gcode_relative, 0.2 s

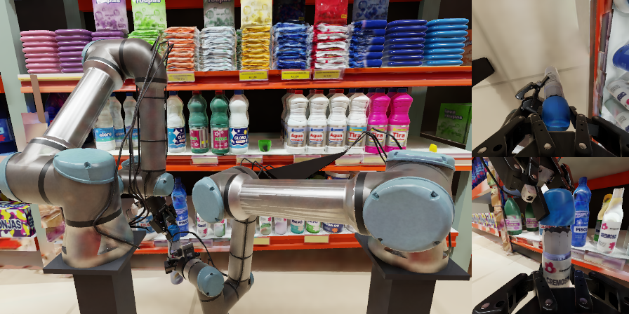R 368 287 222, 77 58 -27, 60 -80 0, 48. L 368 288 329, -7 -45 -89, 98 -21 3, 54. Camera -553 -1 866, 97 5 -25, 4 -100 -2

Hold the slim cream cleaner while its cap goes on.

T1 G91 G1 X-0.3 Y0.5 Z-0.5 A0.0 B0.0 C0.0 S7.1
T2 G91 G1 X-0.1 Y-0.1 Z-4.7 A0.0 B0.0 C0.0 S14.4
